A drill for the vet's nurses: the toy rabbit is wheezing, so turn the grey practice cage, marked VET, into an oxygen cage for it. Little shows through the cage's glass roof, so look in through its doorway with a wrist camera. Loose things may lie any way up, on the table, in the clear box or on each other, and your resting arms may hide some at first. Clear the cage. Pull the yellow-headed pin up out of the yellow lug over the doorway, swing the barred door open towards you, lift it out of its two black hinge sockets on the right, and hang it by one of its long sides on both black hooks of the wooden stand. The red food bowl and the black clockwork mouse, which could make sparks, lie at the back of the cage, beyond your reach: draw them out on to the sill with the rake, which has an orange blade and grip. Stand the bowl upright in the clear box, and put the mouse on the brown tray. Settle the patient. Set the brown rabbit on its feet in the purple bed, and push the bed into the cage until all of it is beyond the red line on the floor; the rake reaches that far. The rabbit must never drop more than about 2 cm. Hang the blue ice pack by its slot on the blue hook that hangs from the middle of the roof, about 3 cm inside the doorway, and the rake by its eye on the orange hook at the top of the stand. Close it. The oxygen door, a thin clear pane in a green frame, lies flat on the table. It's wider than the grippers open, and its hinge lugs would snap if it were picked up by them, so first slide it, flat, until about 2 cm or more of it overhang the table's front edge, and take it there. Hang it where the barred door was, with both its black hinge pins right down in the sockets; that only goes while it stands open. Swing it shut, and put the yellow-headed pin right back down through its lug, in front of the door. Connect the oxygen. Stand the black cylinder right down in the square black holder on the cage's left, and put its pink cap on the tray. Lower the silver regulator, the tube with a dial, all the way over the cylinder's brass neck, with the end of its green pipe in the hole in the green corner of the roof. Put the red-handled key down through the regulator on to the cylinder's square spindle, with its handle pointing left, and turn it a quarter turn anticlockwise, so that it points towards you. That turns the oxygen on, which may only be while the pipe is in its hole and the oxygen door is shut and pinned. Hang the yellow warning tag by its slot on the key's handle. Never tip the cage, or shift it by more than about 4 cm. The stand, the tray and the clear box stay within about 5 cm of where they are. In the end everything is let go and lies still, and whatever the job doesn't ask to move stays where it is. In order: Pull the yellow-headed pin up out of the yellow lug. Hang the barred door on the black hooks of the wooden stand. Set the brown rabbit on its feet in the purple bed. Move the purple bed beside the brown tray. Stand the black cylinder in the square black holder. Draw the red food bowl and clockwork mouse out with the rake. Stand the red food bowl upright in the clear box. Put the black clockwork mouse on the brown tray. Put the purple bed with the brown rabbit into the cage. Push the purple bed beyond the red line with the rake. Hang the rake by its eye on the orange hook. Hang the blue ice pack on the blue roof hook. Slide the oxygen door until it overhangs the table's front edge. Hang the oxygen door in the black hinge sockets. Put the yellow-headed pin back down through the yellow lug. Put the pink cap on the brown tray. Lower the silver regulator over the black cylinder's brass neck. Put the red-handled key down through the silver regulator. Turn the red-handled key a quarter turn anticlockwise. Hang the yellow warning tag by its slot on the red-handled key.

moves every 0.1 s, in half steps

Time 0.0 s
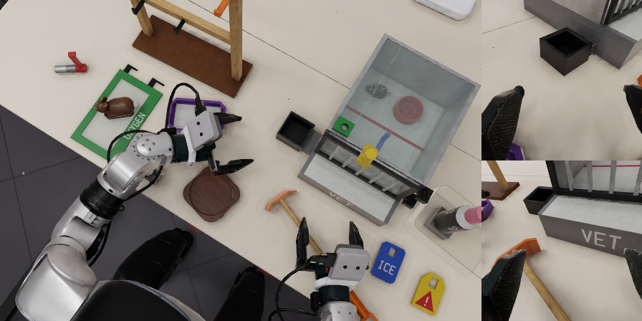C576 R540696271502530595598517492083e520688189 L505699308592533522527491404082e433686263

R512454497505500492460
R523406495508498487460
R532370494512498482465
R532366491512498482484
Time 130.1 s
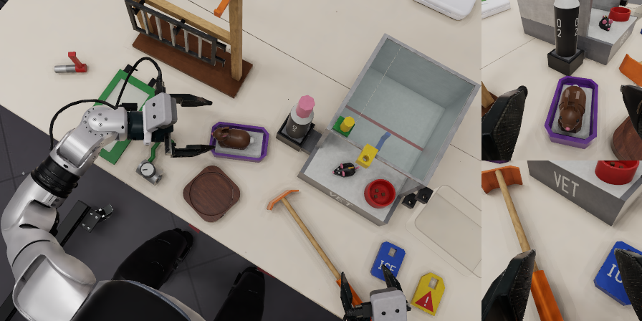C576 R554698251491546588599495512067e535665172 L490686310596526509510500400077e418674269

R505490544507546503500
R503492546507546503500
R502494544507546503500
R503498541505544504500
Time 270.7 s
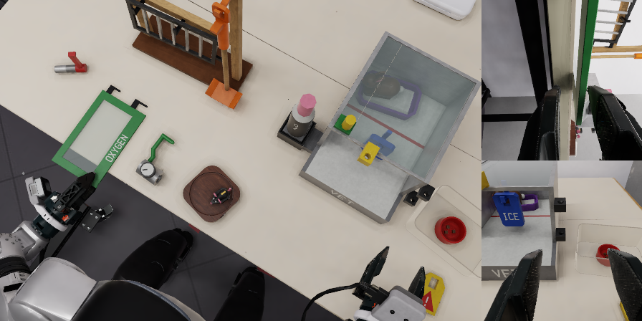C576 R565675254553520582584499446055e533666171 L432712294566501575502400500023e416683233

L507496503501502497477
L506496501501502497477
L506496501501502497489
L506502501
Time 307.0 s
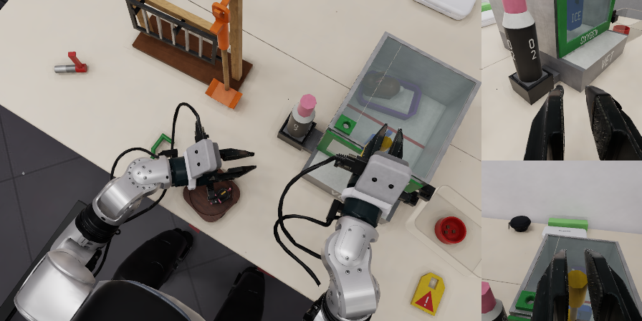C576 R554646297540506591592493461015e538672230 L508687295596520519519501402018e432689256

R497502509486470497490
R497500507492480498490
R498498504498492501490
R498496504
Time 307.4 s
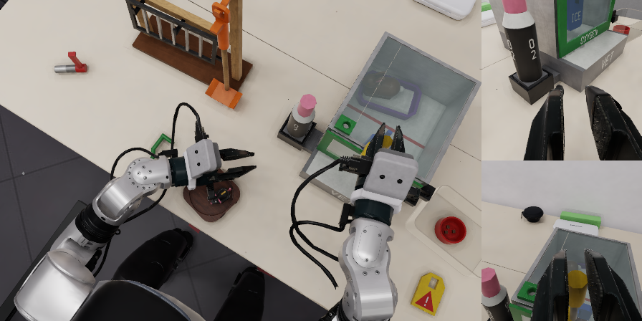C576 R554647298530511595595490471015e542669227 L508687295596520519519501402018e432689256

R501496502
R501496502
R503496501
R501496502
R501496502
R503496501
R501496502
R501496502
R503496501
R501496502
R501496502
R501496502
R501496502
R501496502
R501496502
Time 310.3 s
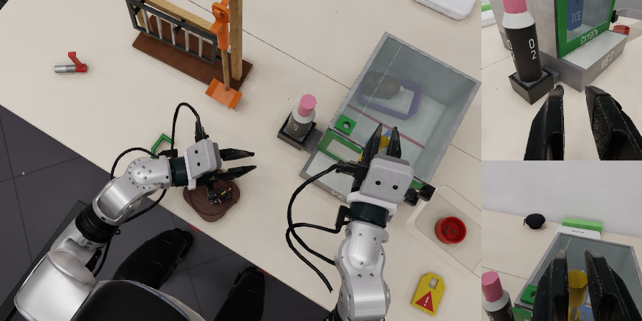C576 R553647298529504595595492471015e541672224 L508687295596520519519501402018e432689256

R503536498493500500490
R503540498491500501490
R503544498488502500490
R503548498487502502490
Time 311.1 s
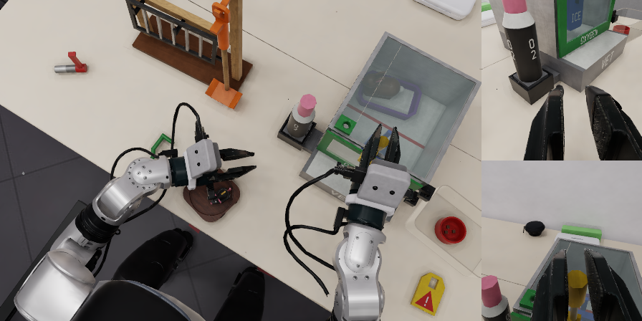C576 R553647298530499596595492470015e541674222 L508687295596520519519501402018e432689256

R502506499
R503508498
R503510498
R503510498
R503502498
R503492498
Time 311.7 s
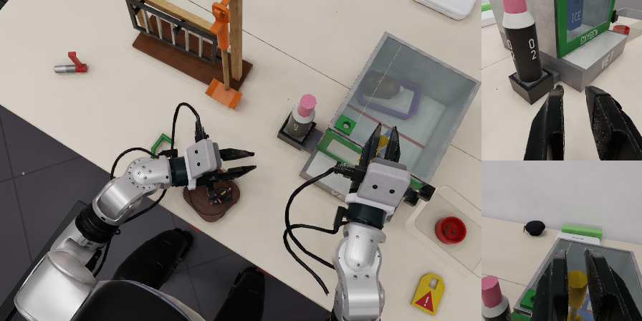C576 R552647298529499596595492471016e541674222 L508687295596520519519501402018e432689256

R503494498
R503496498
R503502498
R503502498
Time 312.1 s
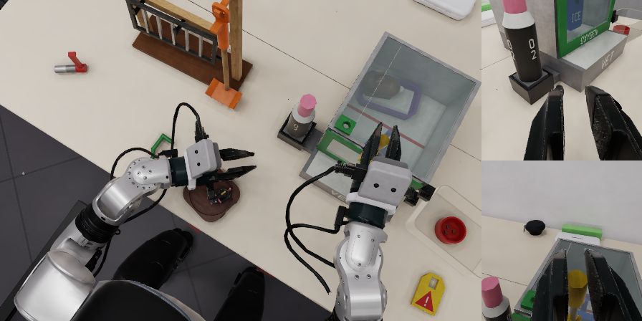C576 R552646298529500596595492471016e541673223 L508687295596520519519501402018e432689256

hold
hold
hold
hold
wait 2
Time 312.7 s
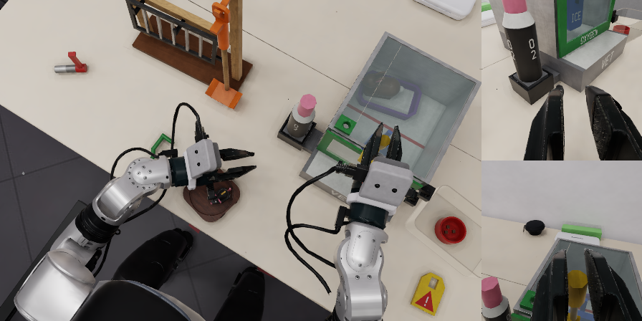C576 R553646298530500596595492470016e541673223 L508687295596520519519501402018e432689256

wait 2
R501504497491500501490
R499504496483502504490
R499504496485502503490
R501506497492500503490
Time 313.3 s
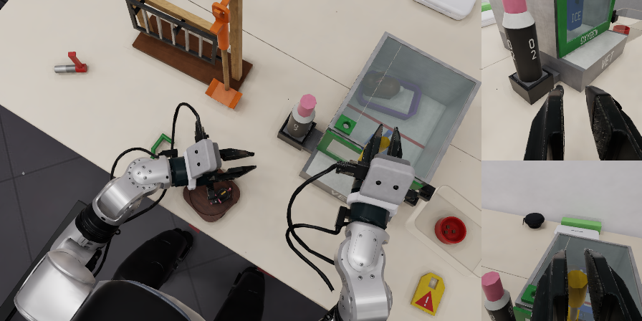C576 R553646297530507595595492470016e541671226 L508687295596520519519501402018e432689256

R502512499
R500512500
R500512500
R498514501
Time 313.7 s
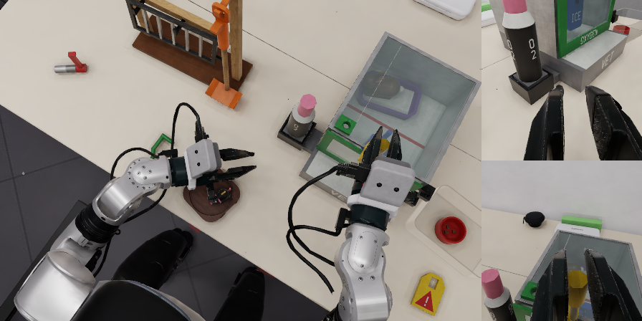C576 R553647297530506595595493470016e541672225 L508687295596520519519501402018e432689256

R498520501
R499524503
R499530503
R499536503493500500490
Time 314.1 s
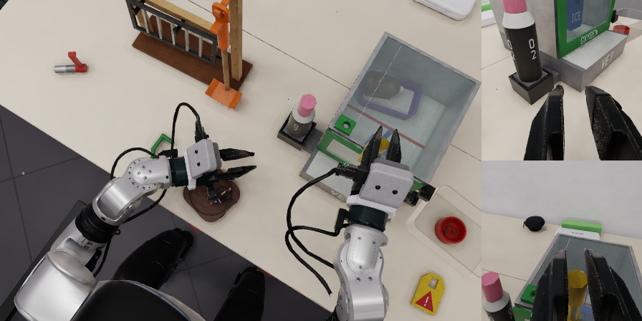C576 R553647297530502595595494470016e541673223 L508687295596520519519501402018e432689256

R501538502490500499490
R500542500488500500490
R500548500488500500490
R501550502487500502490
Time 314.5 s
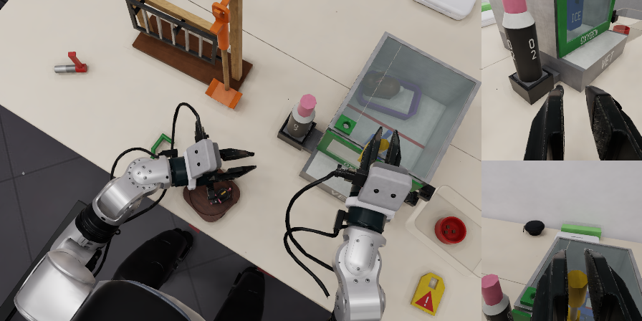C576 R553647297530499595595494470016e541675222 L508687295596520519519501402018e432689256

R500500500500500500490
R500500500500500500490
R500504500
R502508499
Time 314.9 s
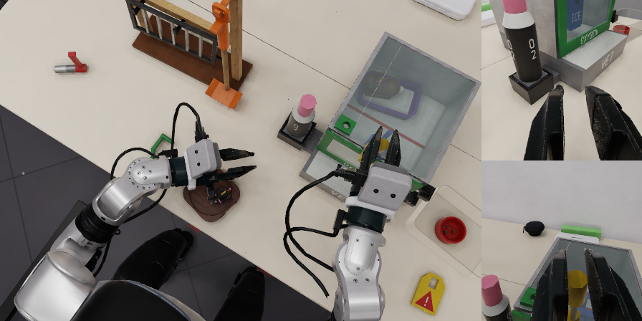C576 R553647297530499595595494470016e540675222 L508687295596520519519501402018e432689256

R500510500
R500508500
R500502500
R500496500
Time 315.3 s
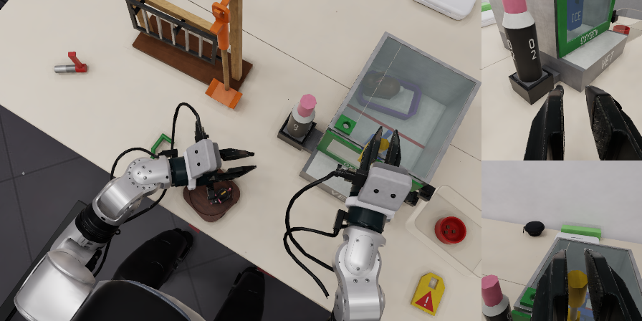C576 R553647297530499595595494470016e540675222 L508687295596520519519501402018e432689256

R500492500
R500486500
R500488500
R501494502
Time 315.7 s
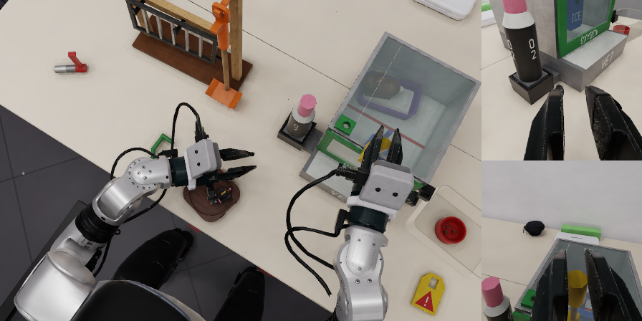C576 R553645297530500595595493470016e541673223 L508687295596520519519501402018e432689256

hold
hold
hold
hold
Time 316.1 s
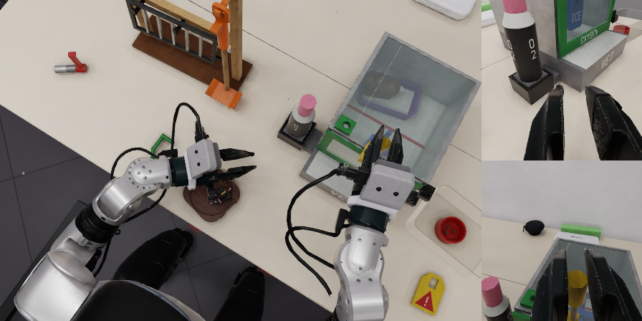C576 R553645297530500595595494470016e541673223 L508687295596520519519501402018e432689256

hold
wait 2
R498506501496500501490
R497512502490500499490
R497514502488500500490
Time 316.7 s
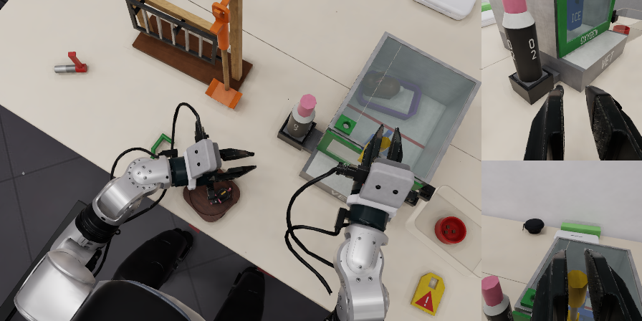C576 R553646297530502595595493470016e541673224 L508687295596520519519501402018e432689256

R498518501493500500490
R499520498
R499516498
R502516499
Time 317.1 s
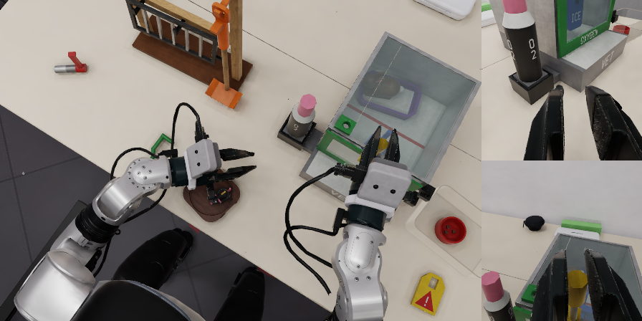C576 R552647297530503595595493470016e541673223 L508687295596520519519501402018e432689256

R500524500
R502524499
R502530499493500500490
R502536499491500501490
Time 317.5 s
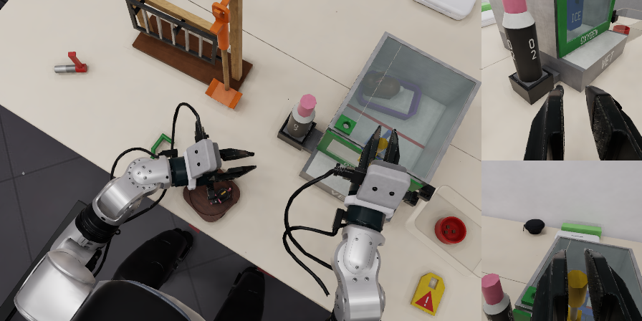C576 R552647297530500595595493470016e541674222 L508687295596520519519501402018e432689256

R502538499491500501490
R503542501488500500490
R503548501488500500490
R503550501487500502490
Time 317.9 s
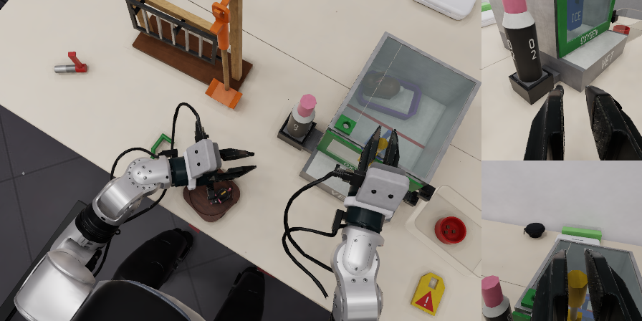C576 R552647297530496595595493470016e540675221 L508687295596520519519501402018e432689256

R500552500487500502490
R500500500500500500490
hold
R502506499
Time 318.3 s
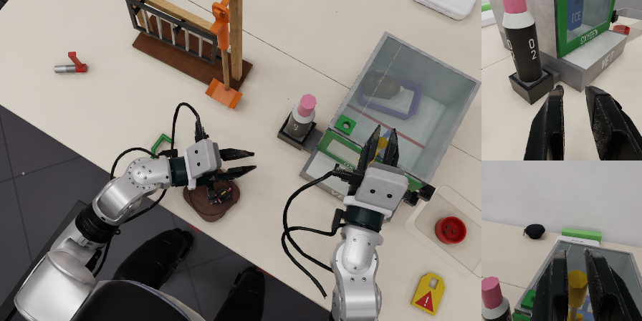C576 R552647297530496595595493470016e540675221 L508687295596520519519501402018e432689256

R503510498
R502510499
R502498499
R502486499
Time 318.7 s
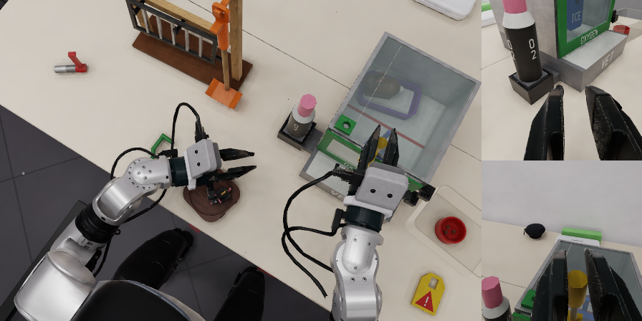C576 R552647298530496595595493470016e540675221 L508687295596520519519501402018e432689256

R502488499
R503496498
R503504498
R503502498
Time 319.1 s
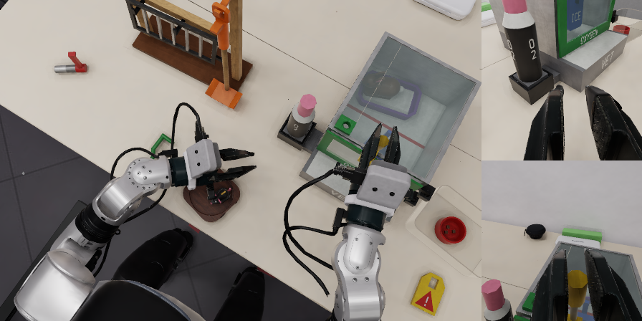C576 R552645298530497596595493470016e541674223 L508687295596520519519501402018e432689256

R503502498
R503502498
R503502498
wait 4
R501504497491502501490
R501506494482502505490
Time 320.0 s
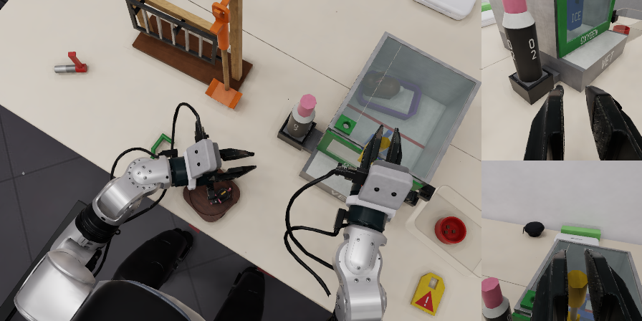C576 R553645297531500595595493469016e541673223 L508687295596520519519501402018e432689256

R499504496485502503490
R499506498492500503490
R498512501
R497514502
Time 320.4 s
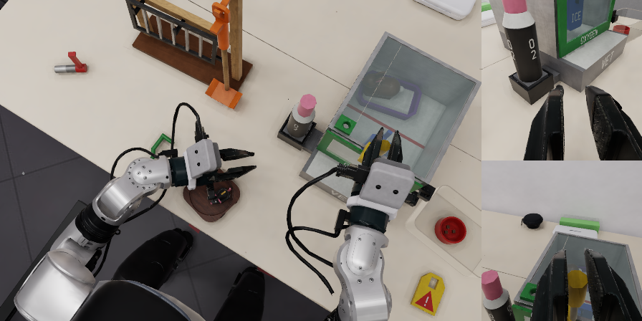C576 R553647296531506595595493469016e541672224 L508687295596520519519501402018e432689256

R497514502
R497512502
R497516502
R497520502
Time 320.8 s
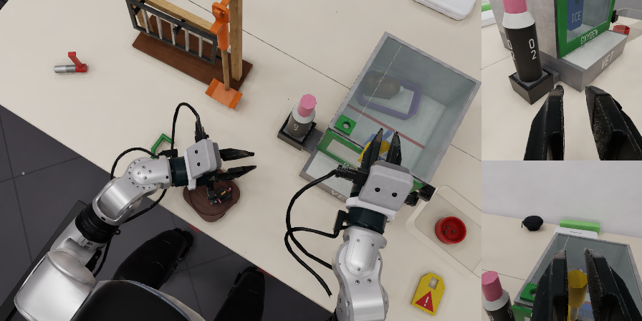C576 R553647296532503595595494469016e541673223 L508687295596520519519501402018e432689256

R497526502
R497532502493498500490
R497534502491498501490
R498540504490498499490
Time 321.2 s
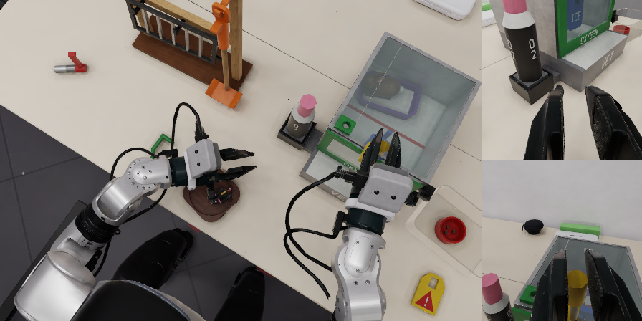C576 R553647296531500595595494469016e541674222 L508687295596520519519501402018e432689256

R498544504488500500490
R498546504488500500490
R497550502487498502490
R500500500500500500490
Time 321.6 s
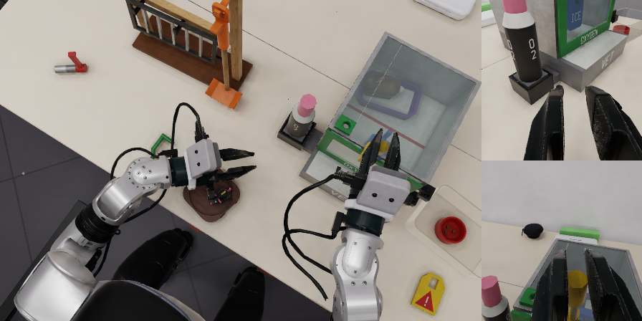C576 R553647296531496595595494469016e540675220 L508687295596520519519501402018e432689256

R500500500500500500490
R501506502
R502508499
R500510500
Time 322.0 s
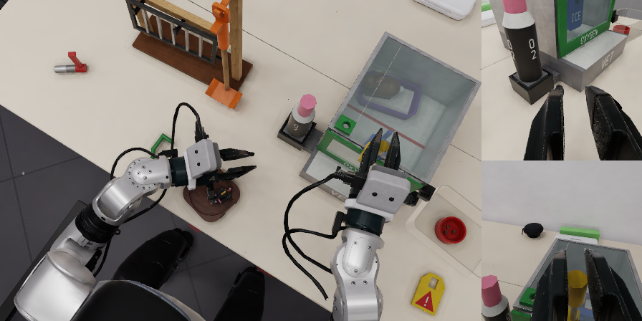C576 R553647296531497595595494469016e541675221 L508687295596520519519501402018e432689256

R500510500
R500502500
R500494500
R500488500
R498482501
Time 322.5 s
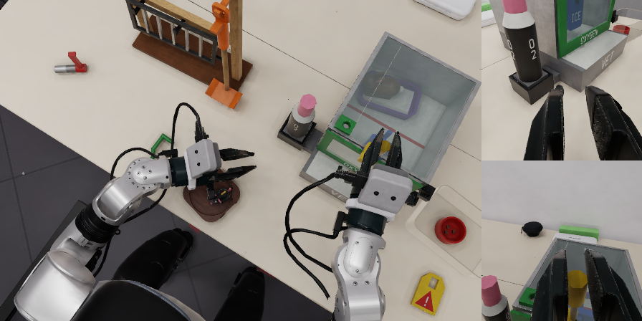C576 R553646296532498595595493468016e541674222 L508687295596520519519501402018e432689256

R498488501
R498494501
hold
hold
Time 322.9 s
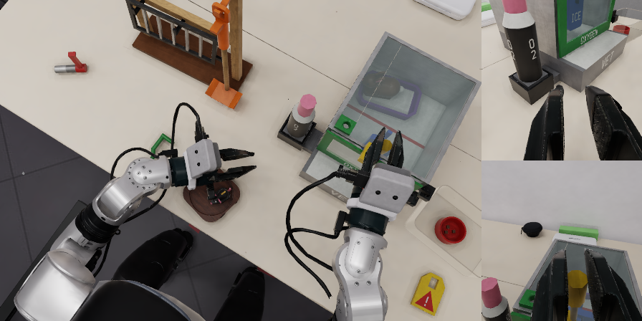C576 R553645296532499595595493468016e541673223 L508687295596520519519501402018e432689256

hold
R499498503
R499498503
hold
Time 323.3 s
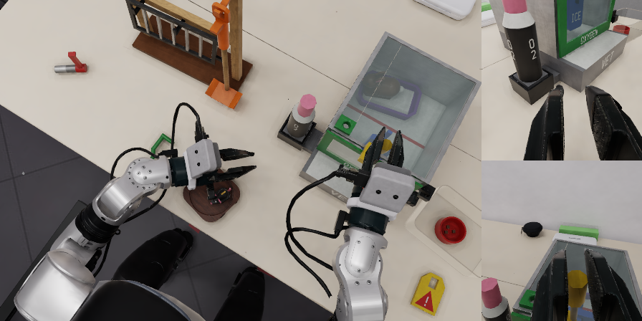C576 R553645296532499595595494468016e541673223 L508687295596520519519501402018e432689256

hold
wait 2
R495502503494498502490
R492504505485496503490
R493508504485498503490
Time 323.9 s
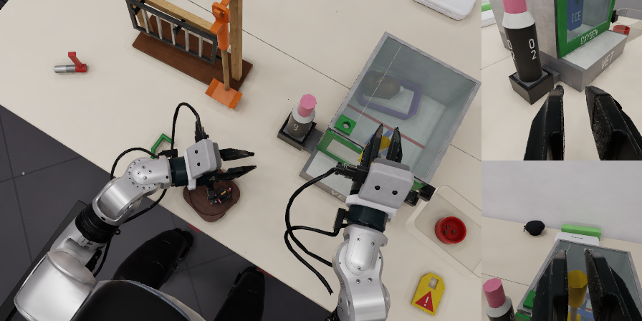C576 R552644297530501595595493470016e541672224 L508687295596520519519501402018e432689256

R500510500489500502490
R503516498
R502516499
R502516499
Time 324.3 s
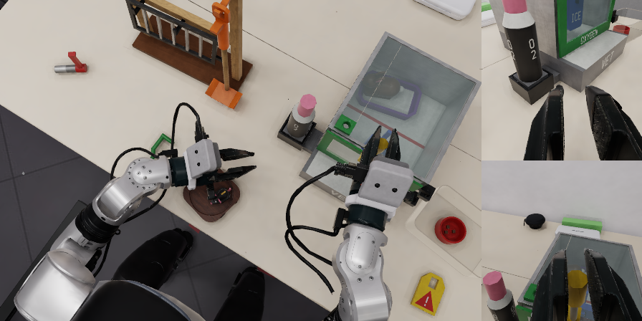C576 R552646297530506595595493470016e541672225 L508687295596520519519501402018e432689256

R500516500
R502516499
R502514499
R503520498
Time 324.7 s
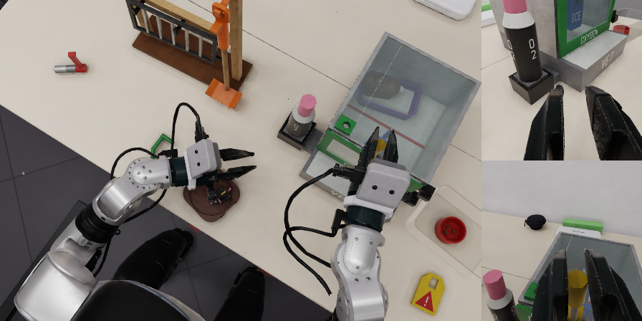C576 R552647297530504595595494470016e541673223 L508687295596520519519501402018e432689256

R504526499
R504528499
R503534501493502500490
R503540501491502501490
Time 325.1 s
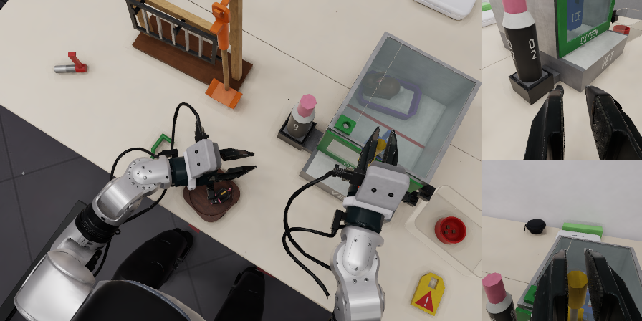C576 R552647297530500595595494470016e541674222 L508687295596520519519501402018e432689256

R503544501491502501490
R503548501489500502490
R503550501487500502490
R500500500500500500490
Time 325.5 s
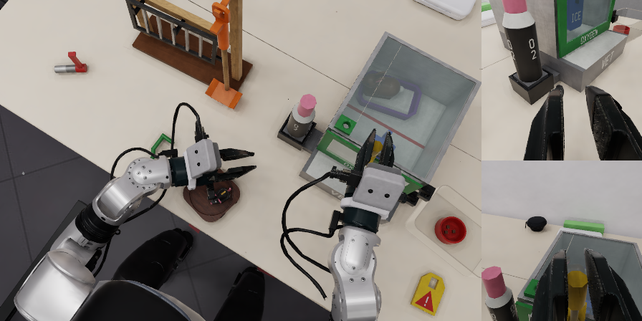C576 R552651297529502596595494471016e540676220 L508687295596520519519501402018e432689256

R500500500500500500490
R499490498
R499490498
R499490498
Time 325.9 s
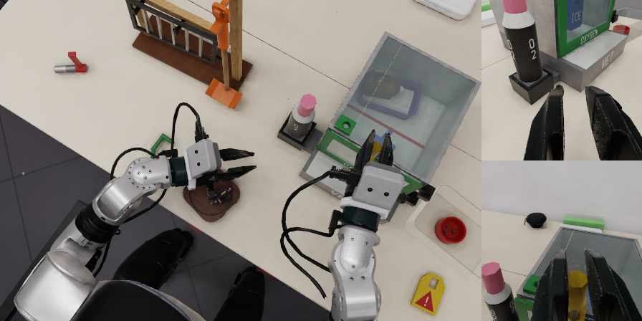C576 R552652297530503595595494471015e540676220 L508687295596520519519501402018e432689256

R499490498
R499490498
R499482498
R499472498
R499464498
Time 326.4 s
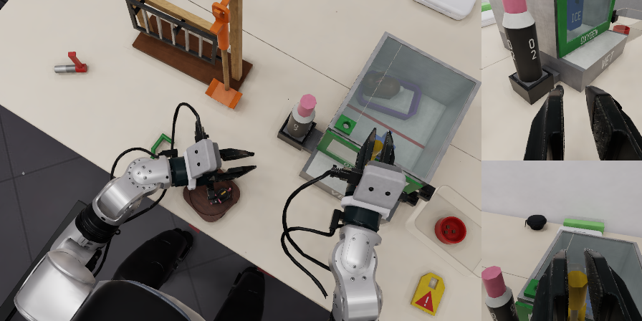C576 R551649297529502596595494471015e541675222 L508687295596520519519501402018e432689256

R499464498
R501468497
R502478496
R503488498
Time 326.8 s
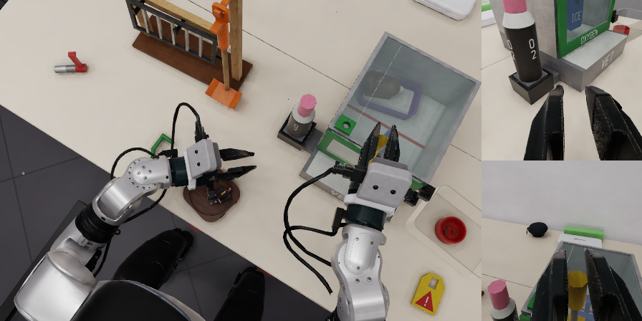C576 R551643297529500596596494471016e541672224 L508687295596520519519501402018e432689256

R503498498
R503504498
hold
hold
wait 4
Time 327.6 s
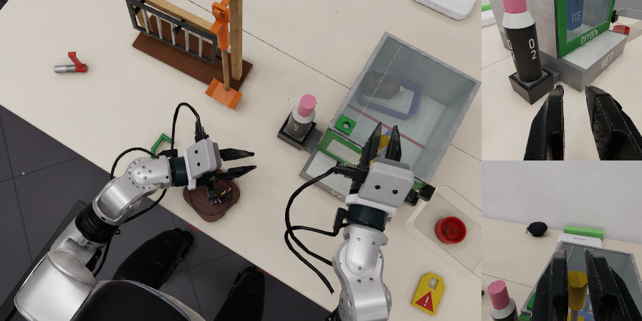C576 R551643297529501596596494471016e542671225 L508687295596520519519501402018e432689256

hold
hold
hold
L508468516500506493524
L516436532502512484524
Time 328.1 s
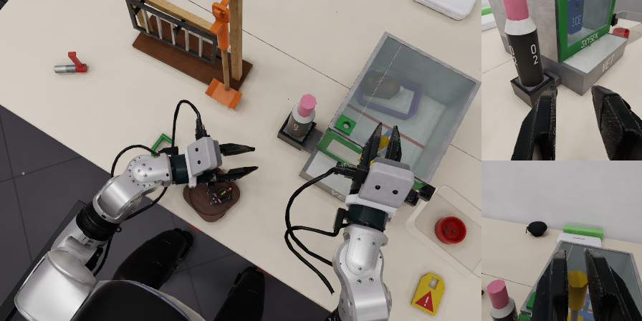C576 R551643297529501596595494471016e542671225 L509684296597517518518502402035e433688258

L520416545500516478514
L516416547499516479500
L516414550497516481500
L516414550497516478500
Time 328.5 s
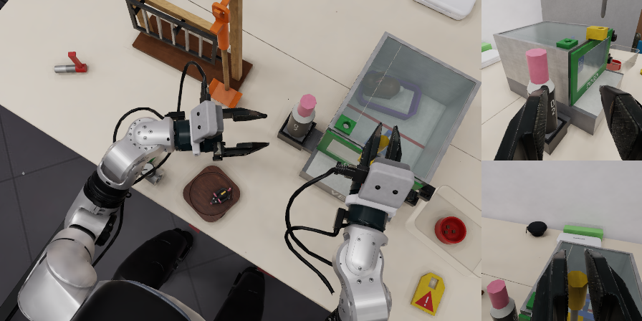C576 R551643297529501596595494471016e542671225 L513668304600505507507502400042e439684269

L509448532496510486500
L502478518497504492500
L499494506
L499490503
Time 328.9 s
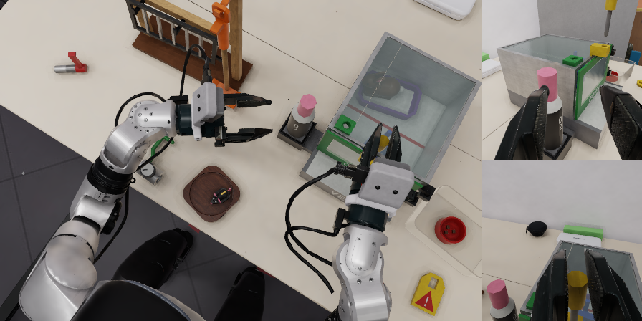C576 R551643297529501596595494471016e542671225 L514664307600501504504500400042e441681273

L499490503
L499490503
L499490503
L499490503
L499490503
L499492503
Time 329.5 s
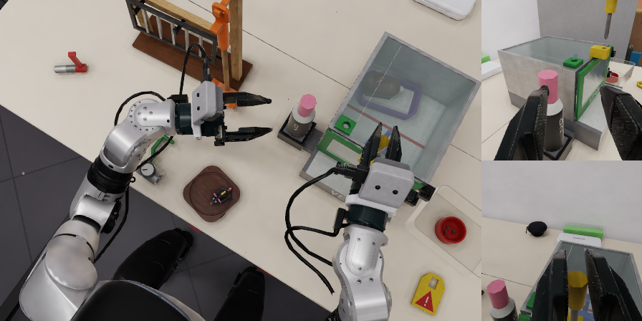C576 R551643297529501596595494471016e542671225 L514664307600500504504500400042e441681273

L498496501
hold
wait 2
R501506502
R501512502499500503490
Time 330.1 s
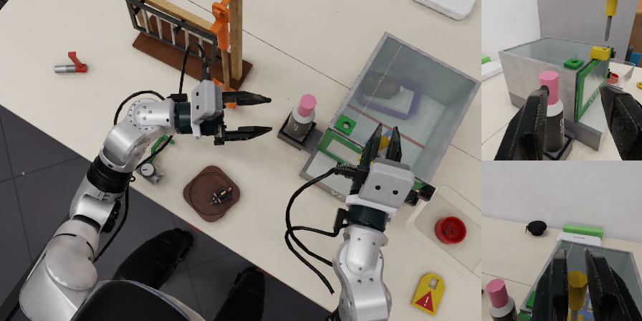C576 R552644297529501596595494471016e542672224 L514663307600500504504500400042e441681274

R499508503
R499508503
R499512503501500502490
R499512503
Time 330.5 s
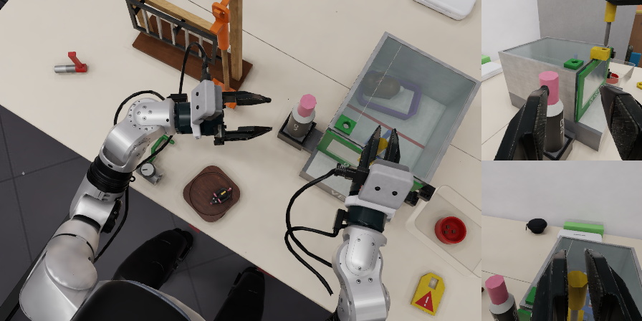C576 R552646297529502596595496471016e541673223 L514663307600500504504500400042e441681274

R498510504
R498510504
R499510503
R499510503
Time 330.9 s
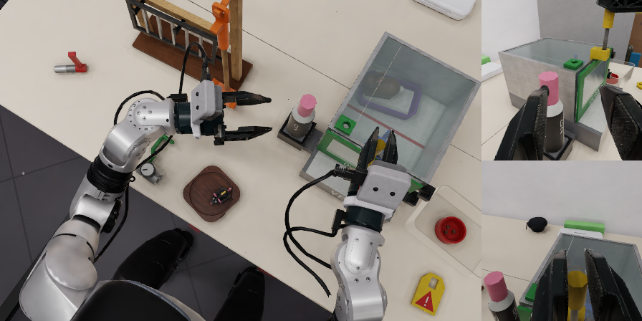C576 R552648297529502596596496471016e541674222 L514663307600500504504500400042e441681274

R498512501
R498508501
R498508501
R498512501
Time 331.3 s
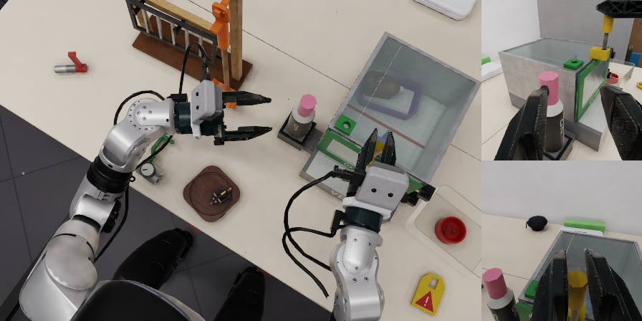C576 R552650297529502596596496471016e540675221 L514663307600500504504500400042e441681274

R498510501
R498510501
R498512501
R498510501
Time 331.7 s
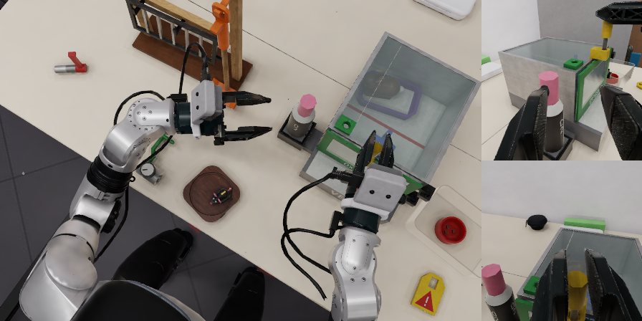C576 R552652297530502596595496471016e540676219 L514663307600500504504500400042e441681274

R498512501
R498514501
R499512503
R498514504
